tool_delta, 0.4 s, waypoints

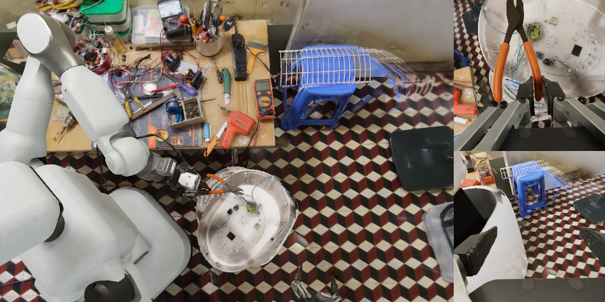R 275 1010 -134, 24 56 79, 95 4 -32, 100. L -62 965 102, 61 76 -21, -27 -4 -96, 11. Camera 1290, 0 97 23, 100 0 0

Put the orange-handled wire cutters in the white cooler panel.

L514596577498500509489
